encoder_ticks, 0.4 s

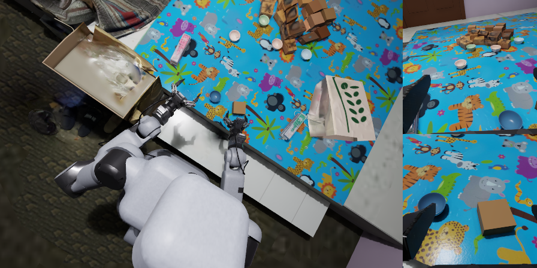R joints -75 74 8 112 12 -34 8, 480 -65 214, 80 25 -55, 32 -95 3, 100. L joints 100 -63 -28 -128 -18 6 -7, 427 208 347, 96 -16 -22, -17 -98 -4, 100. Camera 125 89 1253, 14 -5 -99, 54 -84 11
1193,2888,2142,3324,2184,1658,2136,100,3188,1329,1733,591,1840,2118,1965,100

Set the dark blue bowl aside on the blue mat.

1305,2908,2057,3224,2229,1590,2172,100,3188,1329,1733,591,1840,2118,1965,100
